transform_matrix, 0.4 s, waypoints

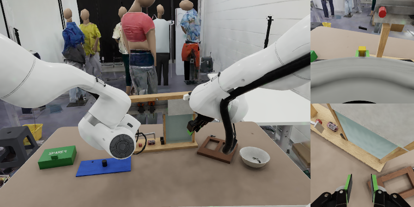R 525 -183 128, 43 33 -84, 60 -80 -1, 40. L 513 152 141, 90 23 -37, 25 -97 1, 16. Camera -268 -27 581, 93 1 -37, -1 -100 -4
right matrix: 0.678 0.599 0.426 0.525 0.502 -0.801 0.326 -0.183 0.536 -0.007 -0.844 0.128; gripper: 0.040
left matrix: 0.358 0.251 0.899 0.513 0.103 -0.968 0.229 0.152 0.928 0.011 -0.373 0.141; gripper: 0.016

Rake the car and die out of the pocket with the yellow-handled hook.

left matrix: 0.361 0.253 0.897 0.503 0.101 -0.967 0.233 0.154 0.927 0.007 -0.375 0.144; gripper: 0.000
